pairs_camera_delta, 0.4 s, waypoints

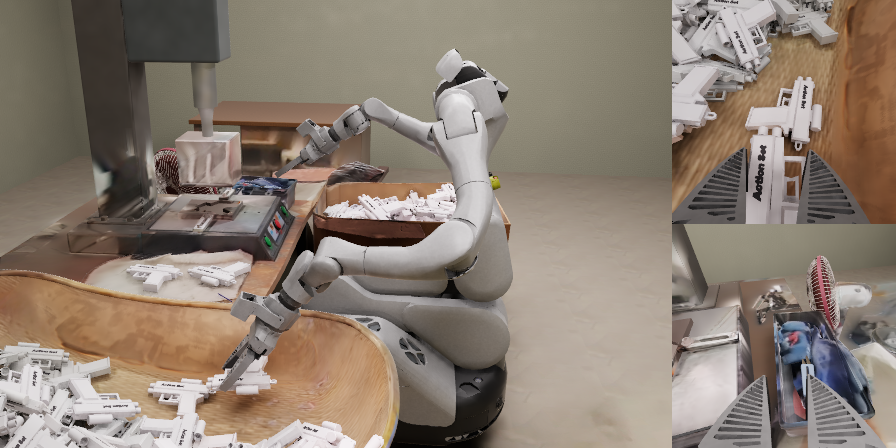R -191 -185 2331, -76 48 44, 32 -32 89, 45. L -257 357 1554, -61 75 24, -7 -36 93, 70. Camera 777, 0 -94 -34

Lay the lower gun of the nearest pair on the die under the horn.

R: position x=+27 y=+28 z=-105 rotation rx=+1.2 ry=-10.9 rz=+1.0 grip=+19 | L: position x=-34 y=-109 z=-16 rotation rx=-0.3 ry=+3.5 rz=+9.4 grip=-18
